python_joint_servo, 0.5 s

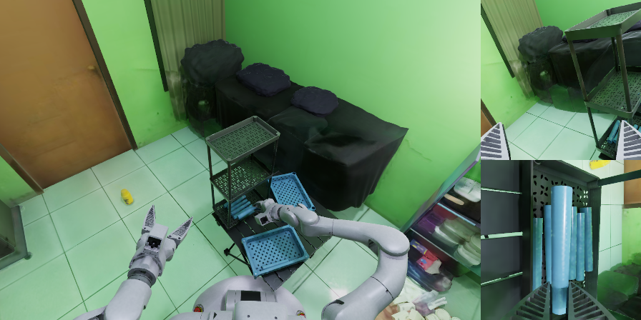R joints 63 -54 -123 -127 13 -29 23, 594 -7 95, 55 45 -71, 55 45 71, 16. L joints 137 50 -168 -142 -167 65 39, 290 291 486, 94 -1 -34, -11 -96 -27, 119. Camera -125 59 1187, 70 2 -72, 5 -100 2
right.servo_j([1.093, -0.934, -2.145, -2.224, 0.228, -0.510, 0.399])
right.gripper.move(0.016)
left.servo_j([2.397, 0.874, -2.941, -2.478, -2.919, 1.129, 0.673])
left.gripper.move(0.119)

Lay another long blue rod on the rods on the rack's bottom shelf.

right.servo_j([1.018, -0.865, -2.101, -2.103, 0.217, -0.461, 0.389])
right.gripper.move(0.001)
